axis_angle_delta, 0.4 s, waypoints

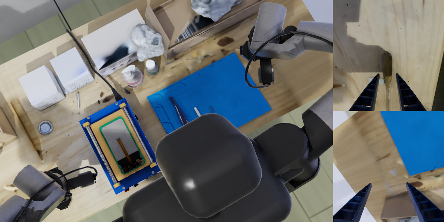R 274 -406 148, 0 -21 -98, 42 89 -19, 69. L 220 342 31, 0 0 -100, -99 15 0, 32. Camera 77 45 1381, 15 -8 -99, -49 -87 0

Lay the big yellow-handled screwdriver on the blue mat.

right position: 0.0 0.0 0.0; rotation: -0.38 -0.54 -0.75 0.3; gripper: 7.0
left position: 0.0 -0.3 -1.5; rotation: -0.85 -0.20 0.48 0.1; gripper: 0.0
